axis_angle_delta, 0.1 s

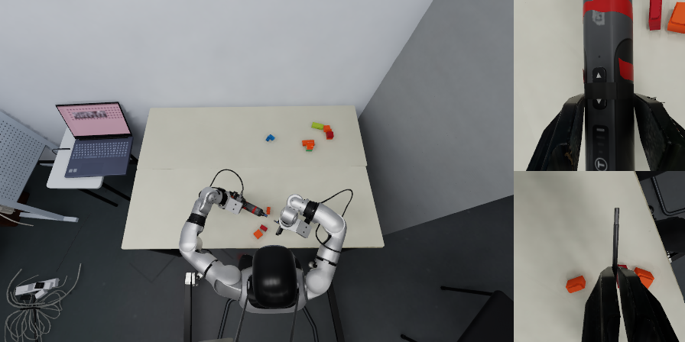R 209 -63 141, -3 -4 -100, -89 46 1, 3. L 305 120 137, 3 -64 -77, -82 42 -38, 34. Camera 33 35 1114, 40 2 -92, 1 -100 -2

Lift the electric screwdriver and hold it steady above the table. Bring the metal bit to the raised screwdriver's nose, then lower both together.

right position: 0.6 0.7 0.1; rotation: 0.74 -0.60 -0.29 0.3; gripper: 0.0
left position: 0.0 0.0 0.0; rotation: -0.02 0.16 -0.99 0.1; gripper: 0.1
